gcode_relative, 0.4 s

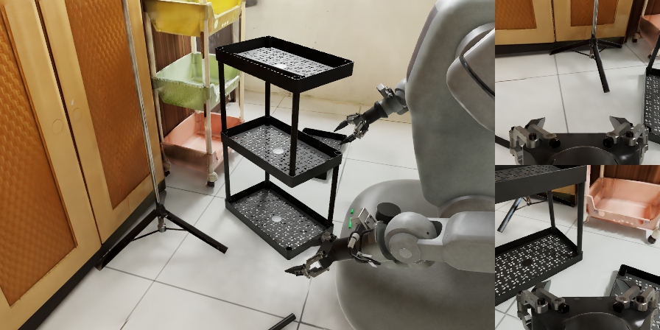R 305 -459 230, 75 30 -59, 38 -92 2, 97. L 298 207 236, 80 -14 -58, -17 -99 0, 97. Camera 147 913 952, 30 -79 -53, -94 -34 -2

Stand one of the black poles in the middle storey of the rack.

T2 G91 G1 X5.2 Y8.3 Z-14.6 A6.3 B3.5 C-9.3 S91.1
